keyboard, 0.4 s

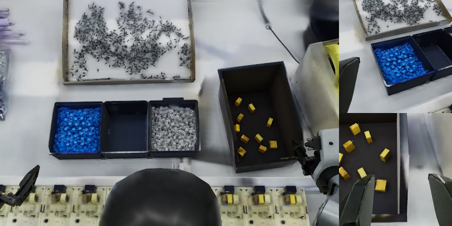R 280 763 313, -15 51 85, 99 7 13, 42. L -283 664 235, 36 28 89, 93 -4 -37, 82. Camera 882, -1 89 45, 100 1 0

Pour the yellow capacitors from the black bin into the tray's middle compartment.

R> a1 f2 w2 x1
